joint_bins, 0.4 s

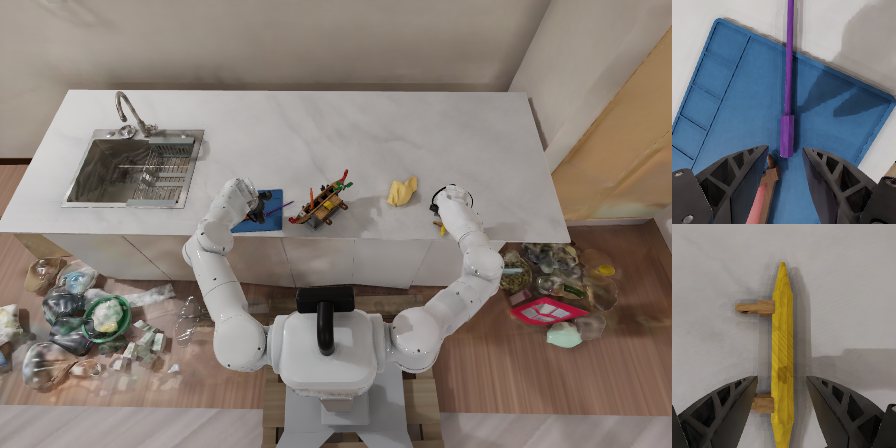R joints -11 -38 -8 -54 126 41 -36, 557 -464 45, 30 -20 -93, -40 -91 7, 38. L joints -9 -62 52 -48 -67 22 -39, 598 287 47, 26 -6 -96, -87 -45 -20, 26. Camera -182 -29 1351, 48 1 -88, -2 -100 -2

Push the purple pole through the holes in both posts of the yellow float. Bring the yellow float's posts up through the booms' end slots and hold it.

119 111 124 160 118 129 151 104 147 118 126 154 126 120 125 69
